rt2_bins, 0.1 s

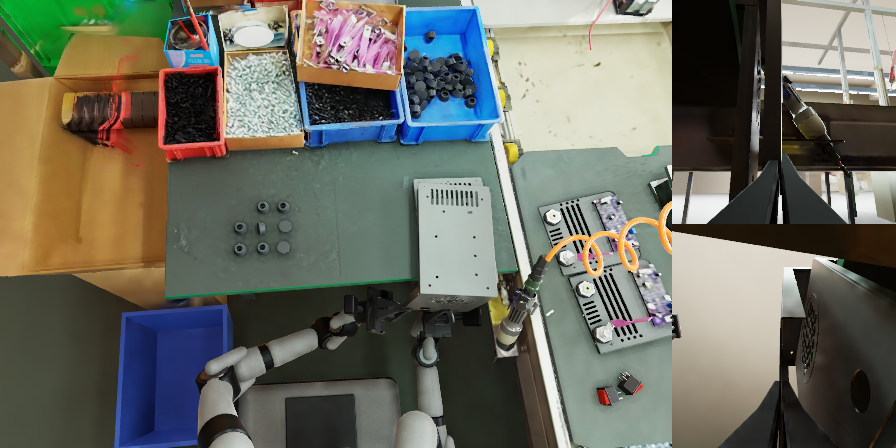R 373 -280 -135, 1 1 100, 100 -9 -1, 2. L 381 -194 -137, -7 -71 71, -100 9 -1, 2. Base. Camera 228 24 907, 32 -6 -94, -5 -100 5

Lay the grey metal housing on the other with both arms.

0 128 128 128 128 128 128 255 128 128 129 128 128 128 255 128 128 128
